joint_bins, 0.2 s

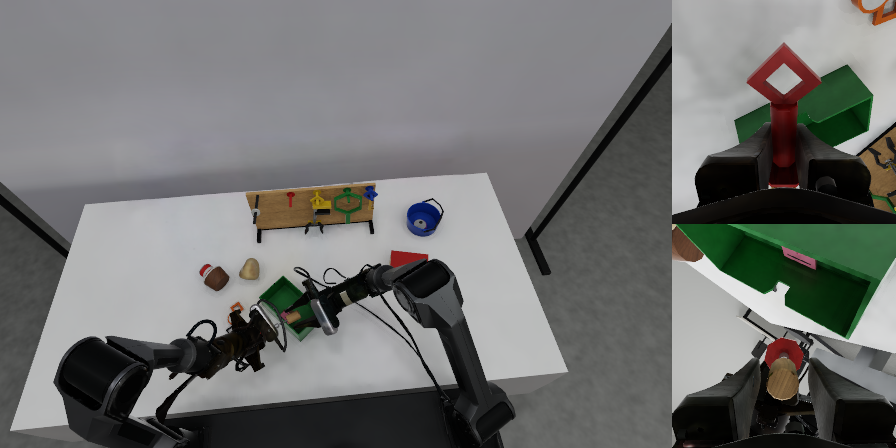R joints 22 135 -65 -86 -64 -8, 271 64 108, -18 91 -39, -75 -38 -55, 39. L joints -32 97 -18 9 -18 32, 241 146 92, 46 -34 -82, 87 38 32, 16. Camera -89 -33 1042, 56 -3 -83, -8 -100 -2

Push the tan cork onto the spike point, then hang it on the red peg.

125 127 129 125 127 128 101 127 128 128 127 128 129 0
